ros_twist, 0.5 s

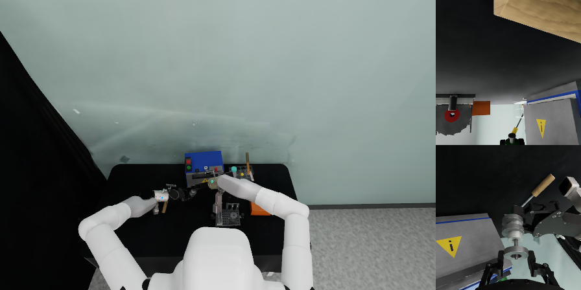R 541 126 171, 28 65 -70, -55 71 44, 35. L 527 166 100, 32 -83 -45, 93 36 0, 19. Camera -103 12 1194, 69 0 -73, 3 -100 2

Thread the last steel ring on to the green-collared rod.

right_twist: {linear: {x: -0.003, y: 0.007, z: -0.014}, angular: {x: 0.00, y: 0.00, z: 0.00}}
right_gripper: {position: 0.050}
left_twist: {linear: {x: 0.000, y: 0.000, z: 0.000}, angular: {x: 0.00, y: 0.00, z: 0.00}}
left_gripper: {position: 0.000}
